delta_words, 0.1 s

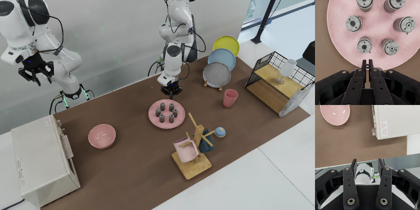R -508 690 691, 0 100 0, -94 0 -34, 44. L 81 999 868, 0 100 -1, -100 0 2, 7. Camera 1100, 0 78 63, 100 0 0

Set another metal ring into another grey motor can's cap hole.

R right 0 close 1 L right 6 down 4 near 21 tipaway 1 cw 1 close 7
